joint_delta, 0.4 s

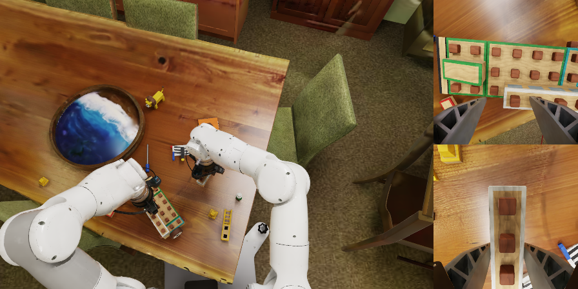R joints 20 -85 -43 -72 30 -7 61, 466 -10 103, 1 -1 -100, 53 85 -1, 31. L joints -62 -70 82 -120 -116 35 -19, 327 214 160, -1 -1 -100, -76 -65 1, 51. Camera 55 -39 1285, 41 -1 -91, -4 -100 -1

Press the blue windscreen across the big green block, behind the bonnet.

R577439570372424363488487 L548591642640585482429499
